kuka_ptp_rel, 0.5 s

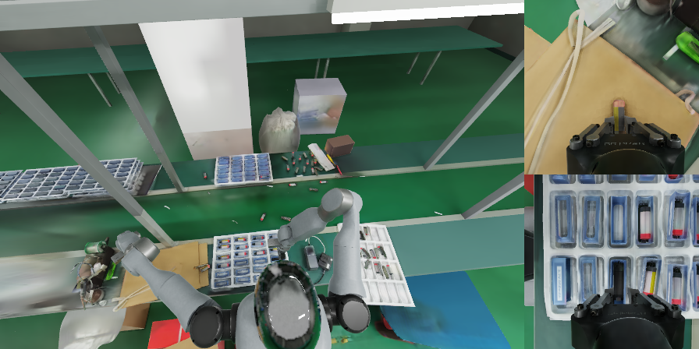R joints -135 -80 62 111 90 -28 -3, 333 -64 45, 1 10 -100, 100 0 1, 21. L joints 151 38 -21 -43 103 -6 -50, 342 765 20, -21 21 -96, 70 72 0, 16. Camera -65 42 1298, 64 -4 -77, -9 -100 -3

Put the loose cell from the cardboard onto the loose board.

R: PTP_REL {A1 5.73, A2 1.71, A3 0.54, A4 -1.01, A5 0.30, A6 -1.79, A7 -6.69}
R: GRIP(29.6)
L: PTP_REL {A1 -13.32, A2 -1.96, A3 3.97, A4 -8.71, A5 -2.07, A6 -7.29, A7 0.47}
L: GRIP(11.9)
